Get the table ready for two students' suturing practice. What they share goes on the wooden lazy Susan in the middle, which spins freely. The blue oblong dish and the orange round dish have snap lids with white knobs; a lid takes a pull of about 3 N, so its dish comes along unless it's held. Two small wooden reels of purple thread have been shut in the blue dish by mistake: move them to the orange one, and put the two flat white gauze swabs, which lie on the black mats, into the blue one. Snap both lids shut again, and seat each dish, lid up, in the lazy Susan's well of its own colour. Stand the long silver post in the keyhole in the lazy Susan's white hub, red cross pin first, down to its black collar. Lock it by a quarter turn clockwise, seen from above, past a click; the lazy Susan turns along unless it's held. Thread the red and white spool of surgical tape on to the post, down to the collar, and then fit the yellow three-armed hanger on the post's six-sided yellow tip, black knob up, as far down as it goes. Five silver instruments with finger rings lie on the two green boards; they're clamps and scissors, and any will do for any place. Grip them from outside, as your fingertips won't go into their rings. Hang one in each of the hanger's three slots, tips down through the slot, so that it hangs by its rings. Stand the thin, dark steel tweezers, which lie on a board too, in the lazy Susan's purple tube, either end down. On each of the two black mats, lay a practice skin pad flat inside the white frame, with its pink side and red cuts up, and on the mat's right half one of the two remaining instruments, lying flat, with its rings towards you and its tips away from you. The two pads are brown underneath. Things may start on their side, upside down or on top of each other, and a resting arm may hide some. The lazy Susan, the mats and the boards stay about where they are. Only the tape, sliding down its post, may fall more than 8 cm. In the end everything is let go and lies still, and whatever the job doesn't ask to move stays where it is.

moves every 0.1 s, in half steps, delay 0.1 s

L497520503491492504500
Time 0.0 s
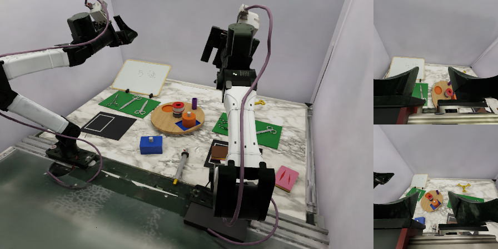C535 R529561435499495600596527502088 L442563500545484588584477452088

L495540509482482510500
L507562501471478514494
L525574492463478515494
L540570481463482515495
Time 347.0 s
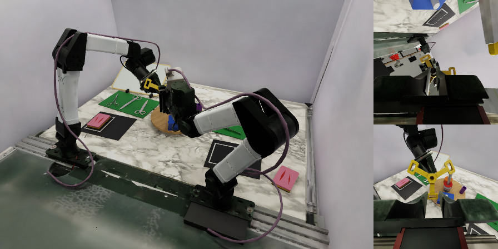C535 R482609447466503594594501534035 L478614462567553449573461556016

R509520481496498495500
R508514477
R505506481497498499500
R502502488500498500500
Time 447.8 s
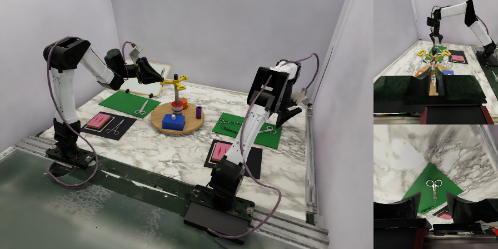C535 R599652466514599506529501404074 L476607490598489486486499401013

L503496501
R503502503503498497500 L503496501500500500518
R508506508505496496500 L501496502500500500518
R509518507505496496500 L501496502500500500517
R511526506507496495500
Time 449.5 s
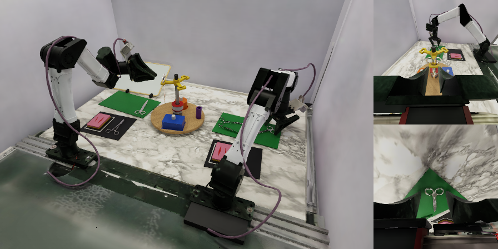C535 R600661466515599506530501405074 L467604492598489483483502401030

R502512495 L481482497
R503512497 L482478499496496500500
R503512497 L483480501494496500500
R503510497 L486488504494496500500
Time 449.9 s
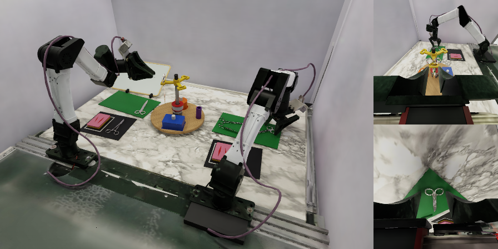C535 R600661466514599506530501405074 L466602491598489483484503401030

R503508497 L488494503494496500500
R503506497 L490494502496496500500
R503506497 L490494502
R503506497 L490494502
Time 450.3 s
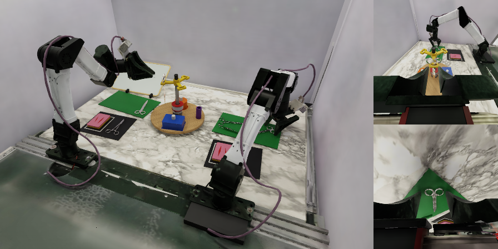C535 R600662466514599506530501405074 L465602492598489484484501401030

R503506497 L490494502
R503506497 L490494502
R503506497 L490494502
R503506497 L490494502
R503506497 L492494501
R503506497 L495498498
R503506497
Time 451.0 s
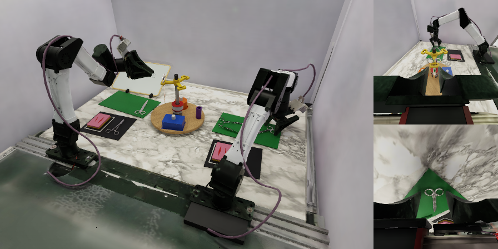C535 R600662466514599506530501405074 L464601492598489485485501401030

R503506497 L499506498
R503506497 L500508500
R503506497 L501506502
R503506497 L501504502
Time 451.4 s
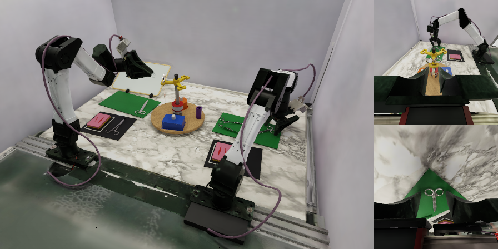C535 R600662466514599506530501405074 L464601491598489485485501401030

R503506497
R503506497
R503506497
R503506497500500500460
R503506497500500500460
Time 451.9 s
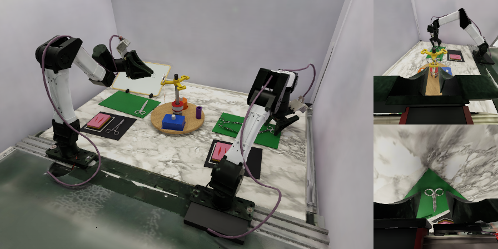C535 R600662465514599505530501405068 L464601492598489485485500401030

R501506502500500500460
R497506503499500498460
R499506503499500498460
R499506503499500498460
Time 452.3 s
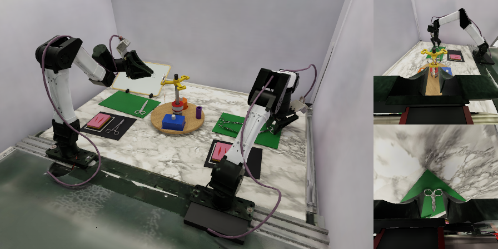C535 R600662465514599506530501405054 L464601492598489486486500401030

R499506503
R499506503
R499506503
R499506503
R499506503
R499506503
R499506503
R499506503
R499506503
R499506503
R499506503
R499506503
R499506503
R494492496498498501490 L499514509496494506500
R489478489494498502490 L498526520496486512500
R488454496498496501490 L493522525491478519536
R486428504504494498490 L488506524492472523536
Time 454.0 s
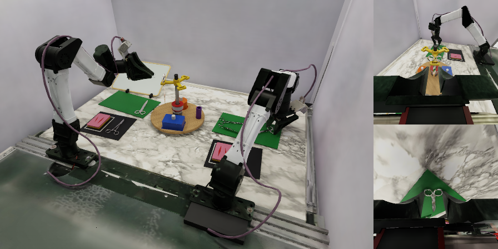C535 R600662465514599506530501405054 L464604493599492489488496401035

R477402507509488496490 L485500515487472527526
R470376512517486493490 L483506511484474530500
R469364513518486492490 L487512510481480527500
R459340517526484489490 L489512509483482527500
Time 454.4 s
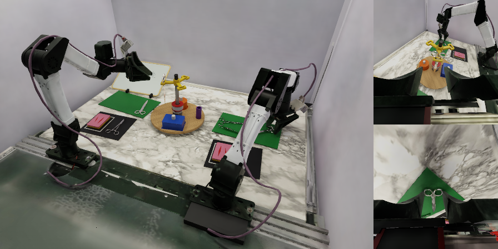C535 R600659464514599505532501405054 L462606495600504502503487401065

R462362518525486492490 L492500506492488516500
R455366517525484492490 L492492501494490516500
R452368520528482490490 L492482501495490515500
R456382518527484491490 L494472502501492513500
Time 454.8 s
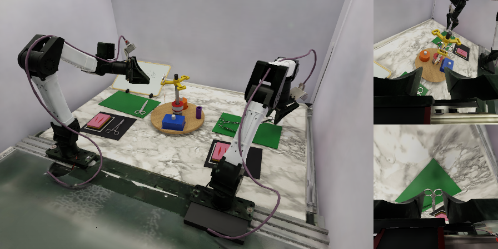C535 R597647465518598513537505407054 L460613496598517511515475404065

R448370520530482490490 L495470504501490513500
R445358523534480488490 L495472504502490514500
R438352522536478487490 L496474506498488516500
R443366519535480490490 L500470504501492513500
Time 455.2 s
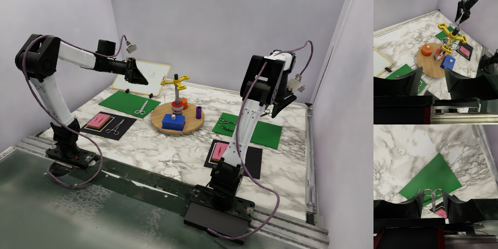C535 R592637466520596521543510410054 L458615498595528517525470408065

R440366518535478490490 L500472504501490513500
R440370516537478489490 L500474504502490514500
R433366515536476487490 L500476506501488517500
R437376515534478488490 L502468506503492512500
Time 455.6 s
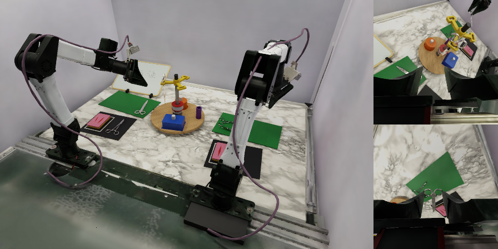C535 R586626467522592532550517415054 L456618498589539522536467413065

R435370516538476486490 L501472508503490512500
R434370514540476486490 L499478509499488513500
R427368511540474486490 L500480511497486514500
R438380513537476489490 L506474510499490509500
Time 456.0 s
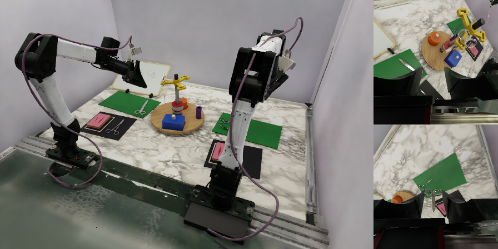C535 R579616468524587542558522422054 L454621499583550526546467418065

R434376514540476488490 L505478513498488510500
R433378511540474488490 L505486513495486513500
R423376508541472485490 L504490514492482516500
R414364512547470483490 L504498516488480518500
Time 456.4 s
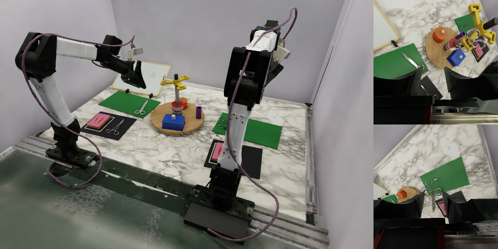C535 R572607469524581553566526430054 L452622500575559530556468423066

R414358512551468481490 L502502514487478521500
R420364510549470482490 L502502514486480519500
R420366510549470482490 L500504515487478521500
R417370509550468484490 L501504517487476521500
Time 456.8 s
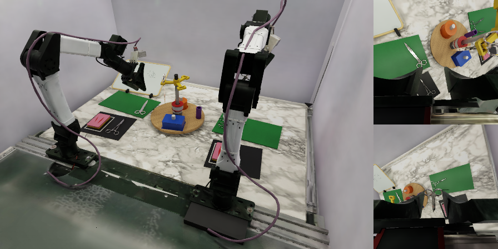C535 R562595470523570568576531443054 L450627501563571532568470433066

R421380507548470484490 L502502516488478518500
R417376504550468484490 L502506516488476518500
R415370503553468482490 L500510515487476521500
R421376503550470484490 L504506516490478517500
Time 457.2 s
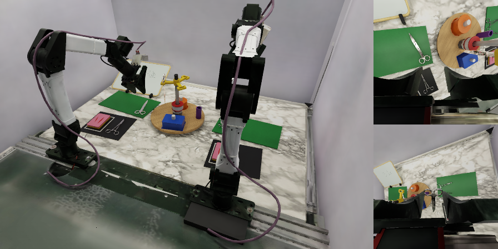C535 R553587472518559579584532456054 L448632502548581532579475444066

R418374500553470482490 L504510516489476520500
R415372499555468481490 L502514516487474521500
R425384497550472484490 L506508515490478517500
R420378494553470482490 L504514516486476519500
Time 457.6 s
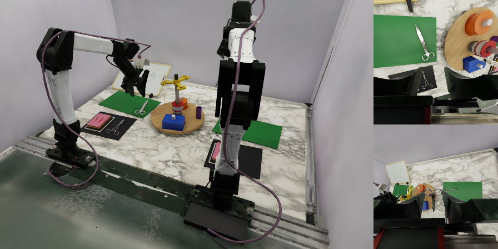C535 R543580473512546588591531472054 L445637504533590529588482456066

R415374494558468482490 L502520514485474521500
R426388490550472486490 L506512515490478517500
R417382489554470484490 L509522516488478518500
R415376488560468482490 L508528514487478521500
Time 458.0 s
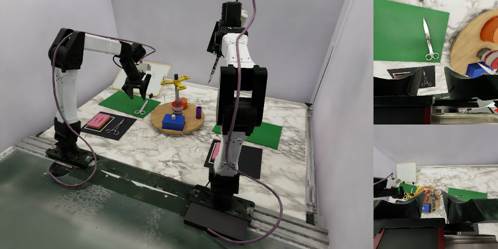C535 R533574474503532595595528487054 L444643505518595524594491467066

R427390485552472485490 L514516518493482514500
R421390481557468485490 L516522517492484512500
R417384478561468485490 L515522515493484509500
R400390474567462483490 L519516520496488506500
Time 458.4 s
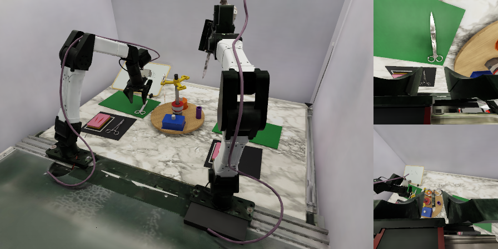C535 R524570475495519598598521501054 L442649507506598518597499476066

R384390472570458482490 L521514519498492505500
R392408476568458482490 L520502511
R399426477565462484490 L522488510503498497500
R410438477559466486490 L522482510506498493500
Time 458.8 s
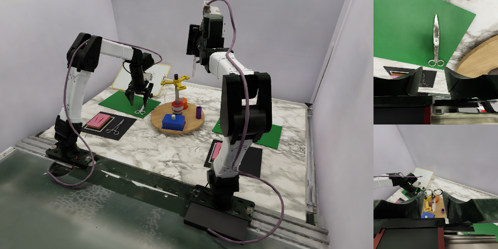C535 R510570476479502598597511521054 L442654508500599515598503480066

R425456477548470491490 L522482510505500491500
R440466480539476495490 L522482510505500491500
R453480481531480496490 L522482510505500491500
R462468481525484498490 L522482510506500493500
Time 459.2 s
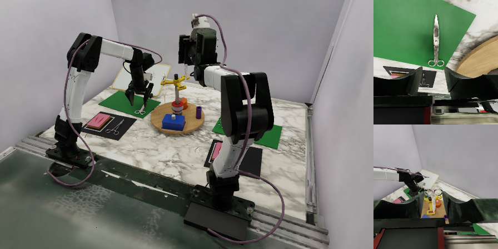C535 R501576476469493595595502532054 L442654508500599515598503481066

R470464480524486501490 L518484508504500494500
R475458482523488503490 L514490503
R479456481523488503490 L508494499
R479464481518488501490
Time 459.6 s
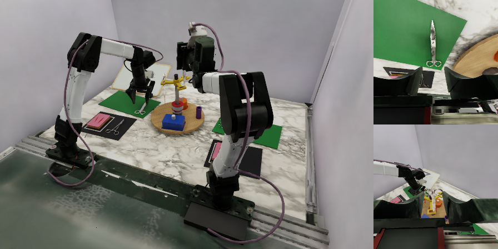C535 R499580476467491594594501533054 L445652510502599517598502481066

R477464481516488502490
R479468481513490501490
R480470482513490501490
R480472482512490502490
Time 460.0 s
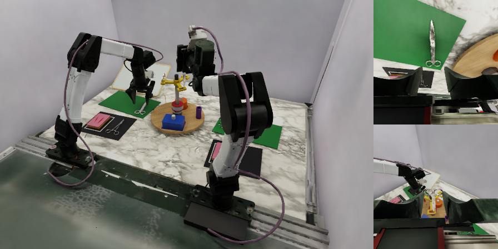C535 R499582475466490594594500534054 L445652510502599517598501481066

R478476483511490500490
R482470484510490502490
R485456485512492502490
R487448484514492503490
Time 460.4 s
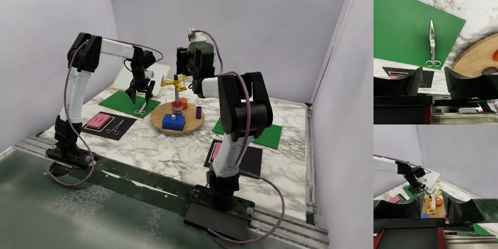C535 R499584475466491594594500534054 L445652510502599517598501481066

R487448484514492503490
R485448485514492503490
R485448485514492503490
R485448485514492503490
R487448484514492503490
R488450486514492503490
R490452487512494504490
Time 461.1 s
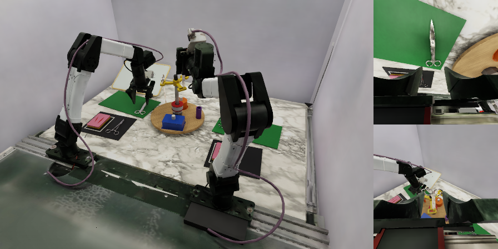C535 R498583474465490593594500535054 L445652510502599517598501481066

R494460492510496502490
R497474497505498502490
R501490502
R502504504
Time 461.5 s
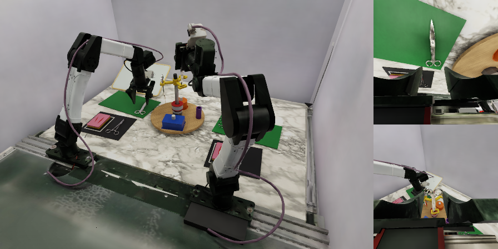C535 R497577473463485591593499538054 L445652510502599517598501481066

R502508504
R502508504
R503508503
R502508504
R502508504
R502508504
R502508504
R502508504
R501508502
R496514502498492501490
R494520500500482500490
R502524504500484500490
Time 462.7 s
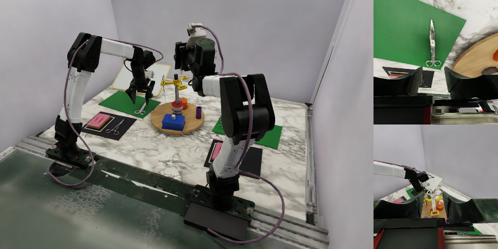C535 R497577473461485591592499539054 L445652510502599517598501481066

R513522505501488502490
R512520502501492502490
R506522498
R500524496
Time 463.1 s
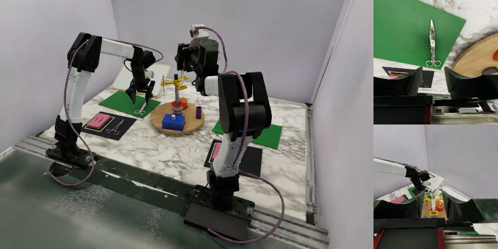C535 R498578474456485589590499544054 L445652510502599517598501481066

R500528496501498502490
R502528495505500502490
R505526496508500503490
R504544494508500503490
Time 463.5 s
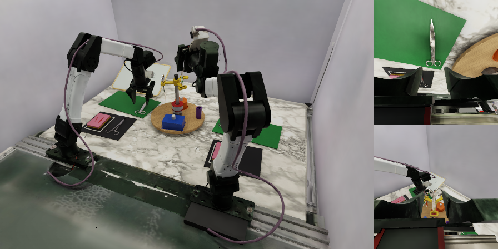C535 R497579474455483588589498545054 L445652510502599517598501481066

R504558494508500503490
R504580494
R502596495
R504618498489502500490
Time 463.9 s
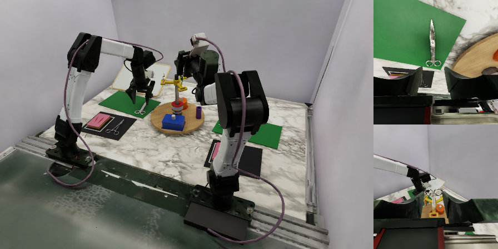C535 R497582473455474585589495545054 L445652510502599517598501481066

R503638501477502497490
R502650504468502496490
R502648506461502495490
R503646507456502494490
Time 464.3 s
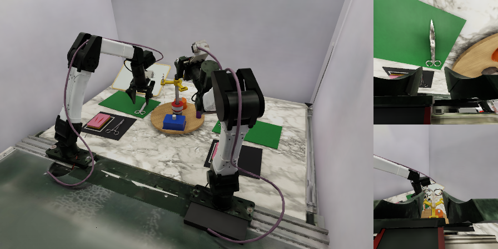C535 R497582472456462581589492545054 L445652510502599517598501481066

R504646509451502492490
R502646510449502493490
R500646511449502493490
R500646511449502493490
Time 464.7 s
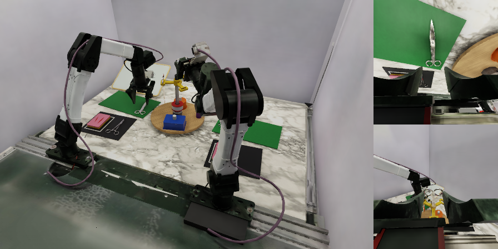C535 R497582472456461581589491544054 L445652510502599517598501481066

R502644510449502493490
R502642514447502492490
R500654515444500491490
R498654516444500491490
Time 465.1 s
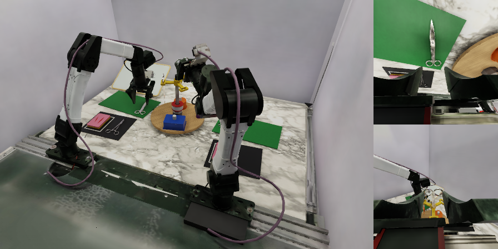C535 R498583471456459580589491544054 L445652510502599517598501481066

R498654516444500491490
R498652516442500492490
R497654519442500490490
R497654519442500490490
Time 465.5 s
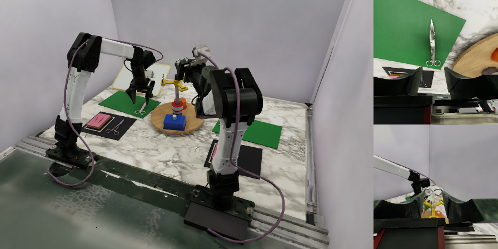C535 R498583471456458580589491544054 L445652510502599517598501481066

R497654519442500490490
R497652519442500490490
R497654519442500490490
R497654519442500490490
R497654519442500490490
R497652519442500490490
R499652518442500490490
R497654519442500490490
R500500500500500500490
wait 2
R501508502
R501508502
R501508502
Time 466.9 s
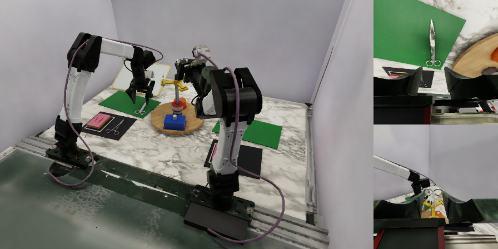C535 R498583471457457579589490544054 L445652510502599517598501481066

R500508504493500499490
R497510508488500498490
R495510509481498497490
R495508509476496495490
R498508510472494494490
R497508508467492494490
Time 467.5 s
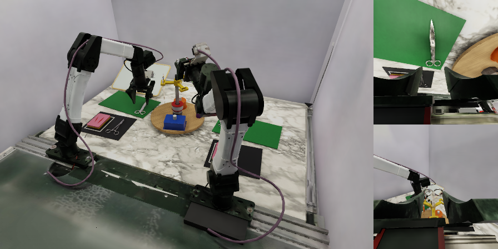C535 R498582472456462581589492544054 L445652510502599517598501481066

R500506506465490493490
R502504506463490494490
R505498502465490495490
R504490500470490495490
